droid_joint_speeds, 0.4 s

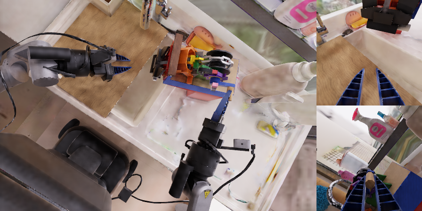R joints 11 -43 0 -131 26 10 33, 467 -260 264, 97 21 14, 23 -50 -84, 16. L joints -6 36 -19 -124 42 45 101, 415 63 67, 63 -62 -47, -70 -71 0, 23. Camera 249 -71 743, 15 -8 -98, 56 -81 15

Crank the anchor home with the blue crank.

[0.00, 0.05, 0.01, 0.05, 0.03, -0.05, -0.01, 1.00, 0.00, 0.00, 0.00, 0.00, 0.00, 0.00, 0.00, 0.77]
